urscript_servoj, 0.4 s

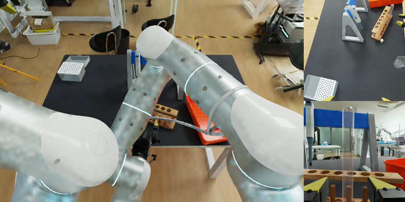R joints -97 -27 -30 117 -136 -58 -112, 538 16 109, 97 -26 -1, -26 -97 1, 47. L joints 141 93 18 80 19 1 18, 720 471 540, 11 -30 -95, -99 -8 -8, 47. Camera 60 27 839, 63 -2 -77, -2 -100 1
servoj([-1.6887, -0.4793, -0.5299, 2.0500, -2.3752, -1.0066, -1.9546]) # right
rq_move(114) # right
servoj([2.4635, 1.6167, 0.3188, 1.3917, 0.3327, 0.0138, 0.3165]) # left
rq_move(113) # left

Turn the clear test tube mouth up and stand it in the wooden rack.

servoj([-1.5858, -0.3362, -0.6608, 2.0725, -2.5243, -0.9118, -2.0693]) # right
rq_move(116) # right
rq_move(114) # left
